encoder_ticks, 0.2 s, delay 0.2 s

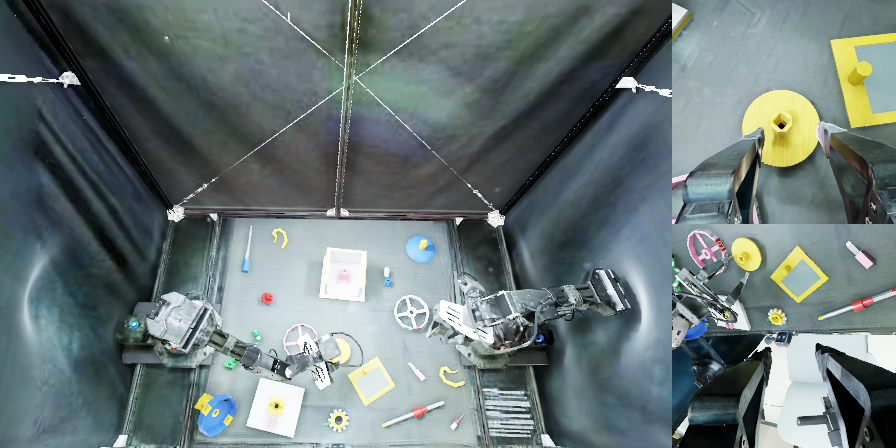R joints 11 -38 21 2 79 119, -61 -227 315, -10 43 -90, -31 -87 -38, 32. L joints -22 16 29 -105 -33 68, -63 11 53, 30 -65 -70, -90 -44 2, 41. Camera -230 48 1236, 46 -3 -89, 0 -100 3
2172,1614,2292,2065,2952,3399,32,1799,2228,2383,853,1668,2825,41

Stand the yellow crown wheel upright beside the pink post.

2172,1614,2292,2065,2952,3399,34,1819,2261,2369,878,1681,2808,40
